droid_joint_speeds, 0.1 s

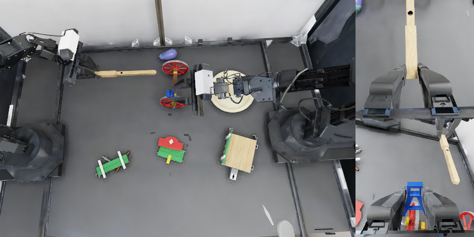R joints -21 -2 45 -33 -22 9, 122 -24 181, 13 92 -38, 96 -2 26, 21. L joints 67 -6 42 -55 55 108, 235 222 133, -8 -69 -72, -99 11 1, 16. Camera -162 -30 810, 31 -1 -95, -6 -100 -1

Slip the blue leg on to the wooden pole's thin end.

[-0.38, 0.27, -0.08, -0.26, -0.68, 0.31, 1.00, 0.00, 0.00, 0.00, -0.01, 0.00, 0.00, 1.00]
